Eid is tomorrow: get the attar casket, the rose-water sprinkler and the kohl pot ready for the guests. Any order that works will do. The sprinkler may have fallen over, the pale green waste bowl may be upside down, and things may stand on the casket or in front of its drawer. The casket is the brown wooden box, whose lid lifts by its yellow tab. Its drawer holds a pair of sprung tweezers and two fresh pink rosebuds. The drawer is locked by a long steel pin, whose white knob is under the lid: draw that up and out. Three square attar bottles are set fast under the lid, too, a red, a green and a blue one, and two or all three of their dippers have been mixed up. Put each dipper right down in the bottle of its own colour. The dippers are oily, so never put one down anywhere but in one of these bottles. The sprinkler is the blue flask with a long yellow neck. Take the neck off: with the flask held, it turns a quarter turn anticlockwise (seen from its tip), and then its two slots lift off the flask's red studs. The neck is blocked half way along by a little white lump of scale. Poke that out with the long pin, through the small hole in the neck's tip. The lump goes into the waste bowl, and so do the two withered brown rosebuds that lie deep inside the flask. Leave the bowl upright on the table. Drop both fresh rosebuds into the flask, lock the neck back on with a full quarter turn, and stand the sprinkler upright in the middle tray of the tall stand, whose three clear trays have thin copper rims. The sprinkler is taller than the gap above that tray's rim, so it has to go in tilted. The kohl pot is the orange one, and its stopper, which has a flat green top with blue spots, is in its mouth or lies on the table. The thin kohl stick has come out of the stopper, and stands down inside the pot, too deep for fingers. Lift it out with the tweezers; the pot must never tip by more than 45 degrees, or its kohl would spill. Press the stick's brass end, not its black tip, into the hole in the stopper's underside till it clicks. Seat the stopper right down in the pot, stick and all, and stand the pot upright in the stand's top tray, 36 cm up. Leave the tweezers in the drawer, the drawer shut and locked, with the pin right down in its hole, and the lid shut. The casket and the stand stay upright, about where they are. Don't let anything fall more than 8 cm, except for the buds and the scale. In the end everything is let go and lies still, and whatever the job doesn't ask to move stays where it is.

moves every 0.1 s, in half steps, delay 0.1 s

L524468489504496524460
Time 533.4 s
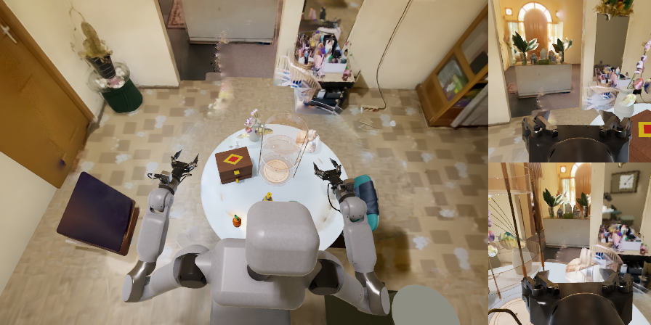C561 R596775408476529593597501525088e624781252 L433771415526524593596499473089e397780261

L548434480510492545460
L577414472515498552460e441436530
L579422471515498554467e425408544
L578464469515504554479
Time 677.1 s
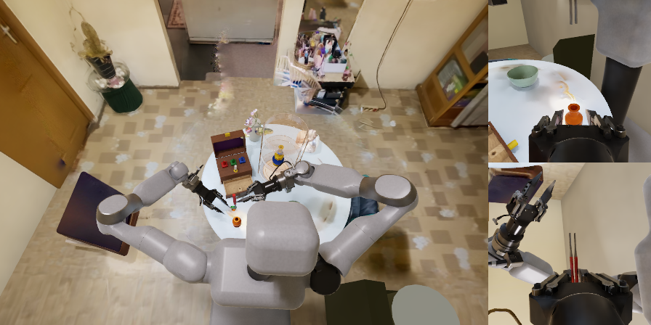C561 R490755341409521465535496406013e621687327 L481800347575547454447500415039e383720315

R501632496504494501500e496598553 Le504488505
R499628498505494502500 Le504486505
R499630498505494502500
R499632498e484602538
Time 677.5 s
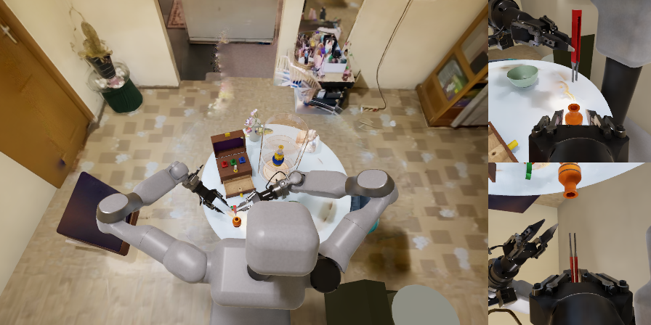C561 R490782340411522461540501408013e617703338 L481800347575547454447500415039e383719315

R502582499e499572515
R499524504
R498494507
R501496502
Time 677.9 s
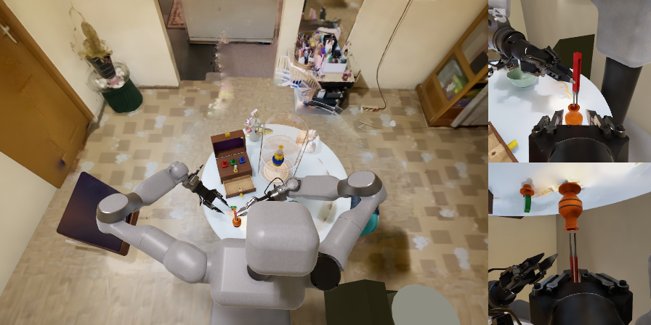C561 R490793339411522461540500409013e616712341 L481800347575547454447500415039e383719315

hold
hold
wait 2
R501504502498500501500
R501510504497500503500
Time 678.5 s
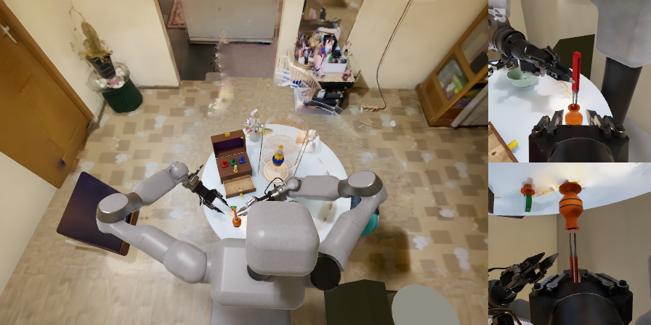C561 R490792340411521461540500408013e616713341 L481800347575547454447500415039e383719315

R501512504e511532494
R500506500e512524493
hold
hold
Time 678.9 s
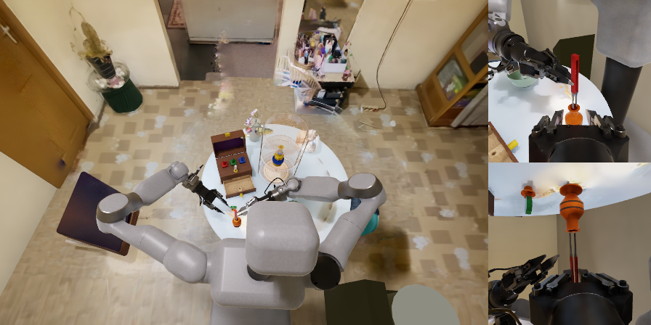C561 R490793340410520461540500408013e617717340 L481800347575547454447500415039e383719315

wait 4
R502510499
R502518499
R500522500e515540488
R498522501e520548484
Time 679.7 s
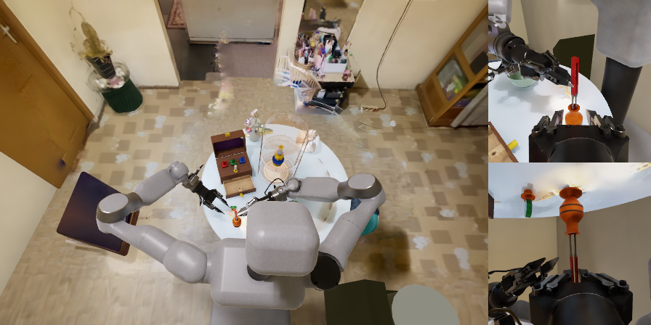C561 R491796339411521460541500409013e618719340 L481800347575547454447500415039e383719315

R499518503
R499520503
R501520502
R498518501e507530491
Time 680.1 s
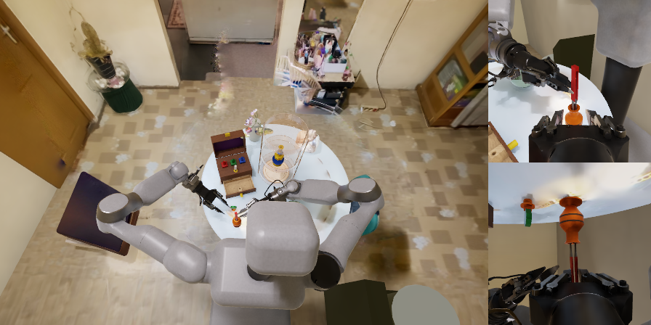C561 R491800340410520461540499408013e619726338 L481800347575547454447500415039e383719315

R498514501e511530490
R499512503
R501514502
R500514500
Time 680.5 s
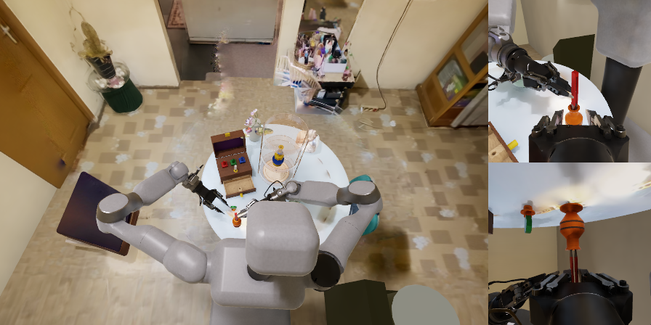C561 R491803340410520461540499408013e620730338 L481800347575547454447500415039e383719315

R498508501
hold
hold
hold
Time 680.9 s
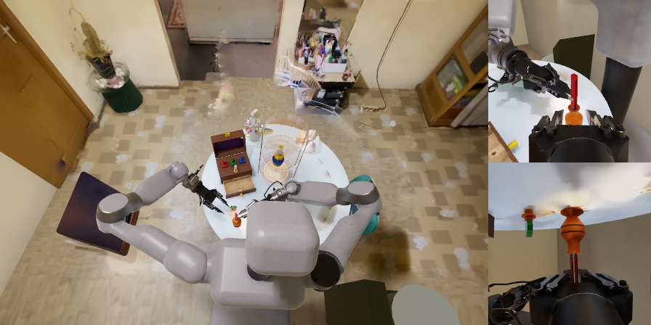C561 R491804340410520461540500408013e620730338 L481800347575547454447500415039e383719315

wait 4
R499500498500500500495
R500500500500500500495
R500500500500500500493
R499500498500500500495
R499500498500500500495
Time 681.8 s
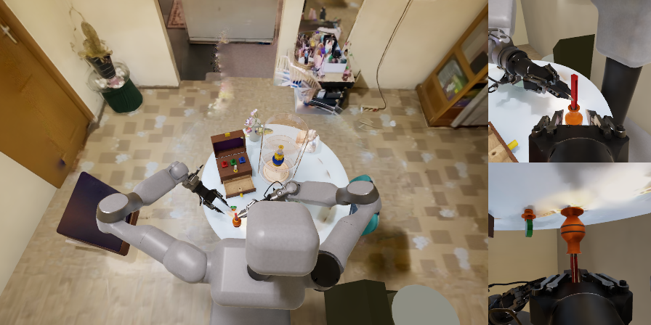C561 R491804340410520461540500408011e619730338 L481800347575547454447500415039e383719315

R500500500500500500504
hold
hold
hold
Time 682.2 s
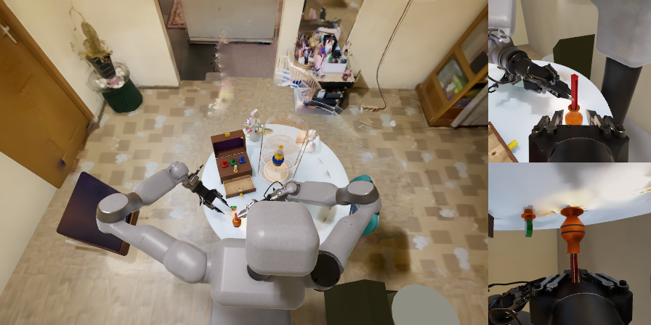C561 R491804340410520461540499408011e620729338 L481800347575547454447500415039e383719315

R500480500
R500462500
R500450500
R500448500
R500448500
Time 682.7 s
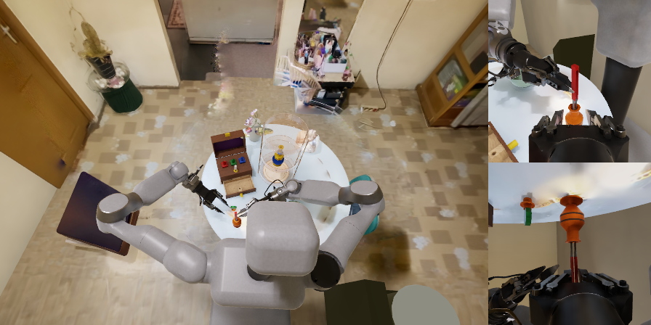C561 R491796340410520461540499408011e622726336 L481800347575547454447500415039e383719315

R501448502
R501450502e521488482
R501450502e520490480
R498448501
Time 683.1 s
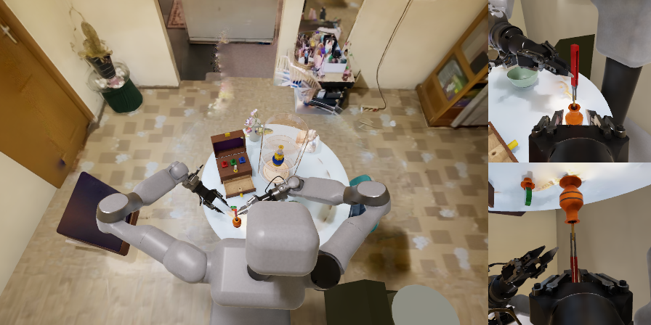C561 R491787340410520461540499408011e625722334 L481800347575547454447500415039e383719315

R498448501
R500468500
R500488500
hold
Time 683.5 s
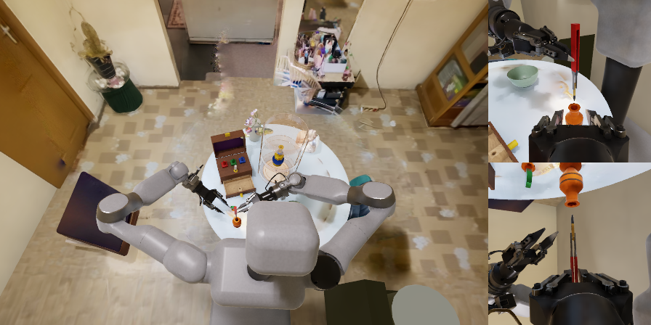C561 R491780340410520460540500408011e626720332 L481800347575547454447500415039e383719315

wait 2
L511498490499500498491
L525498480497500499491
L532500471496500501493
L532502471
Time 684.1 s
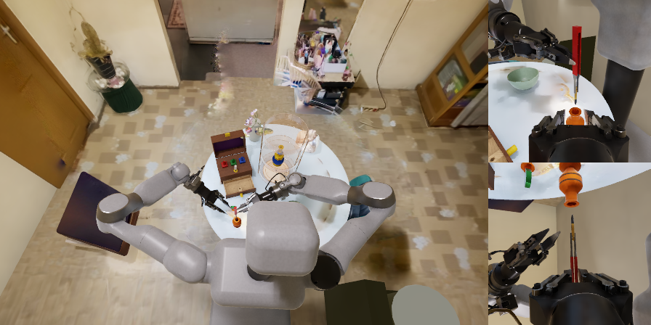C561 R491780340410520461540499408011e626720332 L485800345576547454448500414031e383719315

L529504475
L524508478
L519510482
L510508486
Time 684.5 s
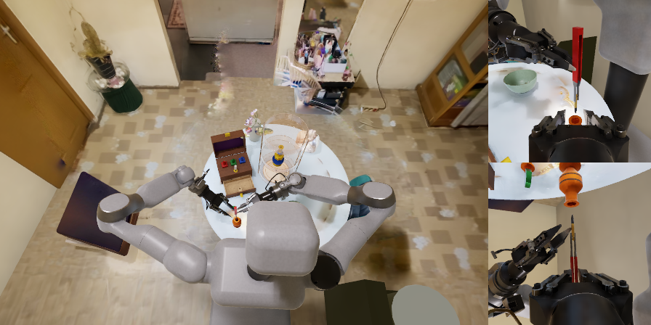C561 R491780340410520461540499408011e626720332 L490801341576547454448500414031e384719316

L507506489
L509508490
L510510488
L510510488
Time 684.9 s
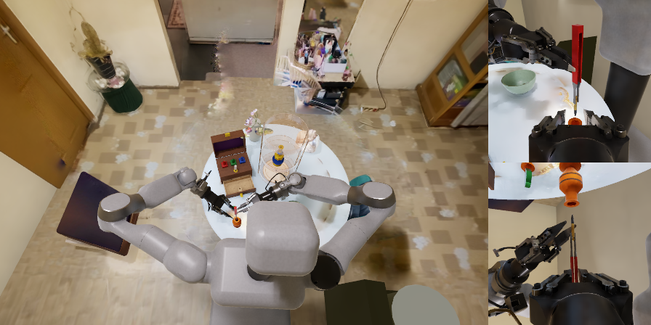C561 R491780340410520461540499408011e626720332 L492802340576547454448500415031e384719317

L510510488
L507508491
L504504492
L501502496
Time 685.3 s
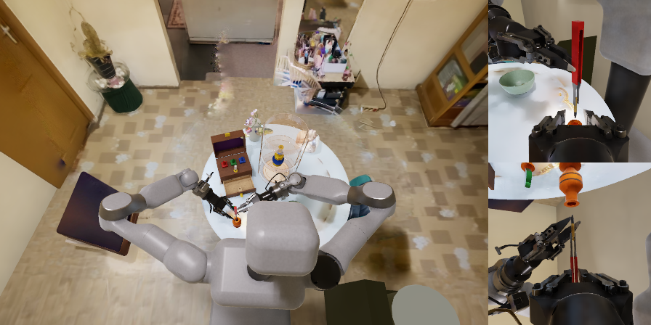C561 R491780340410520461540499408011e626720332 L493803339576547454448500415031e384720317

L499502496
L499502496
L499502496
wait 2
L500502500499498498469
L500502500499498498469
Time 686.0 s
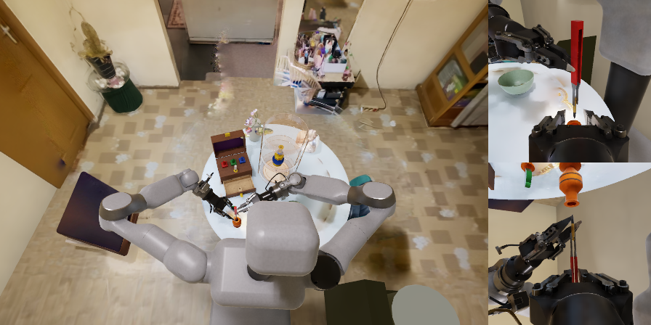C561 R491780340410520461540499408011e626720332 L493803338576547454448499415020e384720317

L500500500500500500480
hold
hold
hold
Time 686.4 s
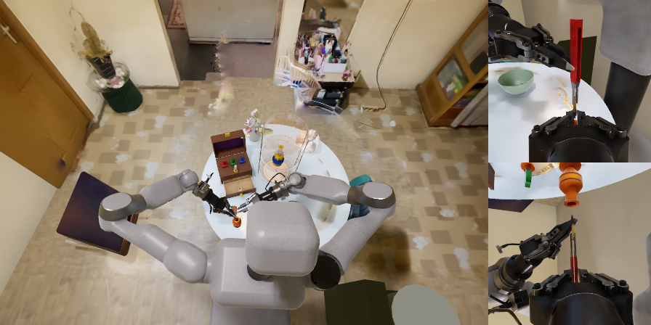C561 R491780340410520461540499408011e627719331 L493803338576546454448499414004e384720317

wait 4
R518474504
R534448507
R525412521485516499500
R508392529471530498504
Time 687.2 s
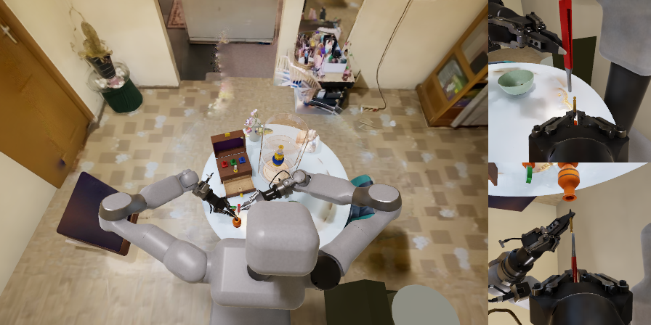C561 R495771343408519464535494407009e632715325 L494803338576546454448499415004e384720317

R500384530465536498500
R496386529463538497500
R496390529461538497500
R495392527463538497500e526464437
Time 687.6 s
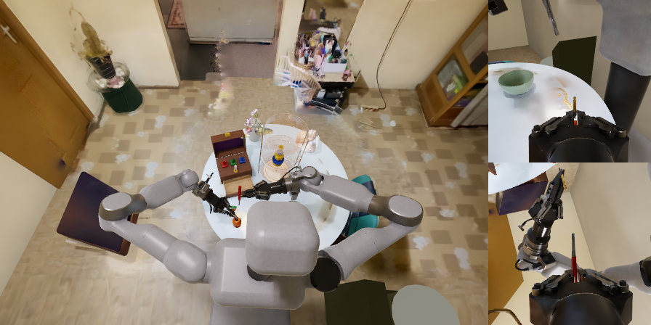C561 R495747351402514488507466406008e639709312 L494803338576546454448499415004e384720317

R495416527463538497500e519468446
R496438525463536497500
R498472529460536495500
R496488529462538495500
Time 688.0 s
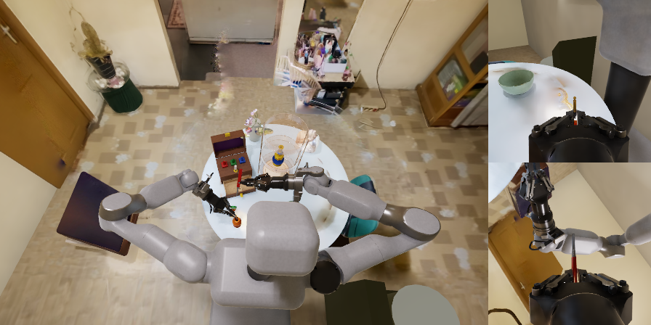C561 R494734359402517513479440423008e643705303 L494803338576546454448499415004e384720317

R496500529460538495500
R495498527461538497500
R494500530462538495500
R492500526462536495500
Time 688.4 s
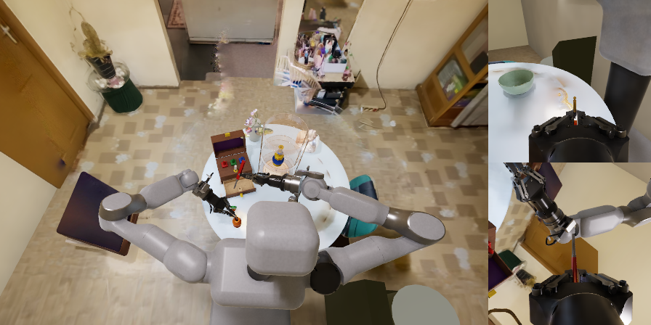C561 R494735367410528535458422454008e642701303 L494803338576546454448499415004e384720317

R494498530462538495500
R495498532462538495500
R493496532464536494500
R494496536462538495500
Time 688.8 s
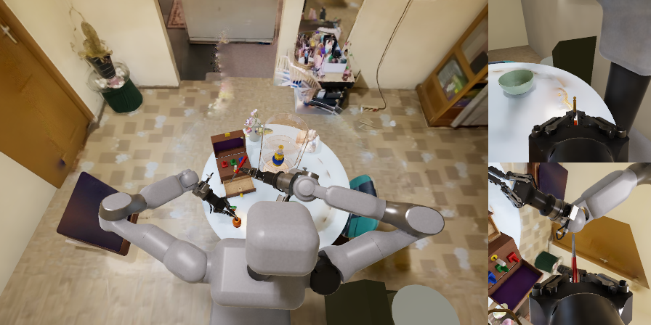C561 R494735374424544548447415494008e636692309 L494803338576546454448499415004e384720317

R495502538463540497500
R495508540463540497500
R497556537464536496500
R497594537469534496500e438476559
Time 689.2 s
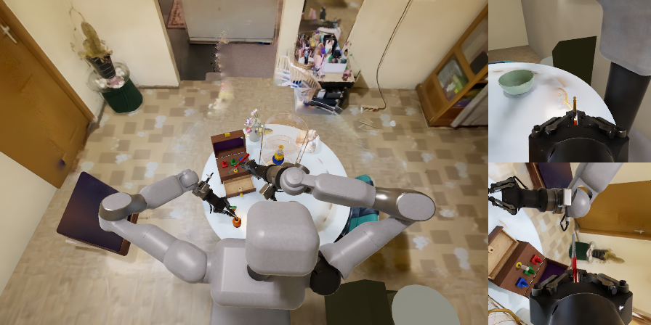C561 R493739382440559554449420532008e626684319 L494803338576546454448499415004e384720317

R499632526469528496500e440492562
R500636523475524494500
R502640523475524494500
R499638522473524497500
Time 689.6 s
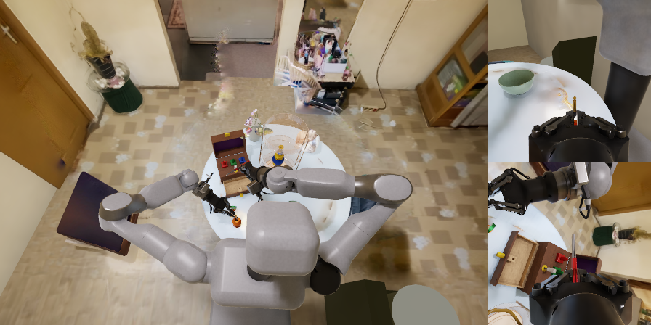C561 R493766387452571551456430556008e614685332 L494803338576546454448499415004e384720317

R500638523473526497500e436524559
R500640523475526496500e429520556
R503636526477524496500
R504640524475524496500
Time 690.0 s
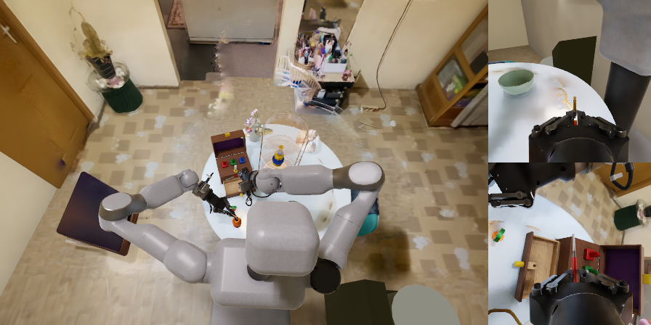C561 R493794391462581545467443575008e601692344 L494803338576546454448499415004e384720317

R501638521480520497500e438550546
R501638519484518497500e431542540
R505582513492510496500
R506528504
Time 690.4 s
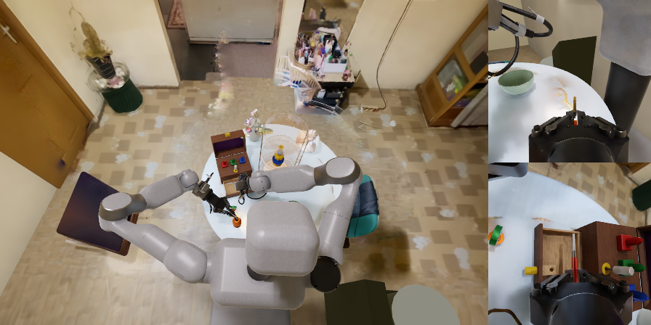C561 R493818394469587539475453585008e592701352 L494803338576546454448499415004e384720317

R499498504
hold
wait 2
R497512499497498499500
R497522499495498498500
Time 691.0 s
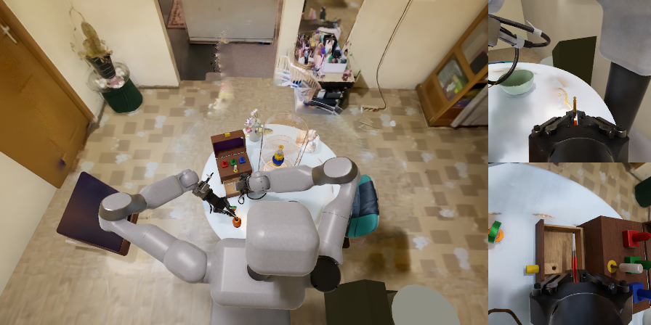C561 R493818394468587538475454585008e590702352 L494803338576546454448499415004e384720317

R500526500494498496500e464480507
R501516502e463472503
R503508508
R504514505
